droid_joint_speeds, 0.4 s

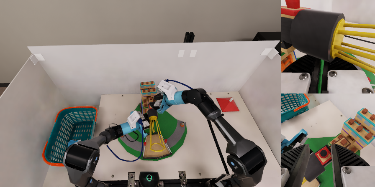R joints 25 92 -94 27 56 -37, 360 1 291, 39 62 -68, 84 -54 -1, 34. L joints -18 95 -38 61 -54 -36, 328 7 163, 43 -88 -21, -89 -45 4, 4. Camera -80 70 905, 63 0 -78, -2 -100 -1

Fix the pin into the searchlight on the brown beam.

[0.00, -0.01, 0.01, 0.01, 0.00, -0.02, 0.62, 0.00, 0.00, 0.00, 0.00, 0.00, 0.00, 0.96]
